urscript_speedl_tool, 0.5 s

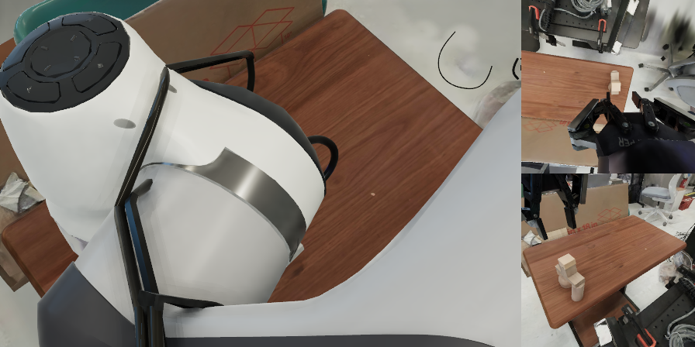R -92 622 202, 2 100 -4, -66 -2 -75, 54. Camera 822, 0 88 48, 100 0 0

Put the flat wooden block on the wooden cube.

halt
